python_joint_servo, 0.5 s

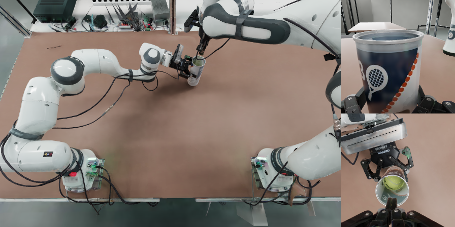R joints 21 17 17 -94 -5 110 -20, 524 -138 297, 0 0 -100, 87 -49 0, 0. L joints 0 81 -65 -78 -21 149 106, 518 -135 142, -24 -93 -27, -97 25 1, 74. Camera -54 19 936, 35 1 -94, 0 -100 -1
right.servo_j([0.373, 0.299, 0.289, -1.634, -0.090, 1.928, -0.353])
right.gripper.move(0.000)
left.servo_j([-0.002, 1.406, -1.137, -1.356, -0.371, 2.593, 1.857])
left.gripper.move(0.074)

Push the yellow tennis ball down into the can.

left.servo_j([-0.031, 1.459, -1.140, -1.299, -0.374, 2.587, 1.895])
left.gripper.move(0.034)
